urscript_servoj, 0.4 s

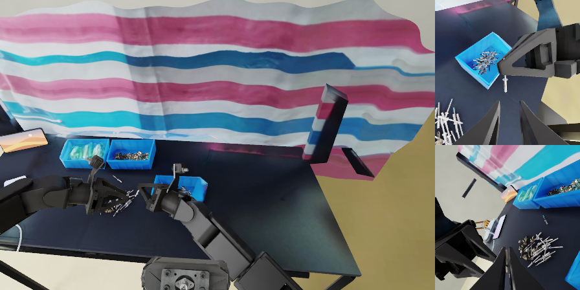R joints -22 0 47 -86 -70 -6 22, 428 180 135, 46 88 -13, 48 -36 -80, 3. L joints 46 -64 -73 88 86 -40 -23, 397 227 134, 22 -85 -48, -79 -45 42, 21. Camera 4 -29 883, 62 1 -79, 5 -100 3
servoj([-0.3918, 0.0006, 0.8284, -1.4939, -1.2192, -0.1058, 0.3833]) # right
rq_move(246) # right
servoj([0.8101, -1.1106, -1.2713, 1.5317, 1.4960, -0.6991, -0.3953]) # left
rq_move(200) # left

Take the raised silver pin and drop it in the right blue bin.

servoj([-0.5575, 0.1184, 0.9438, -1.5489, -1.0648, -0.2337, 0.5554]) # right
rq_move(255) # right
servoj([0.9701, -0.9642, -1.2731, 1.2495, 1.2318, -1.0337, -0.5304]) # left
rq_move(198) # left
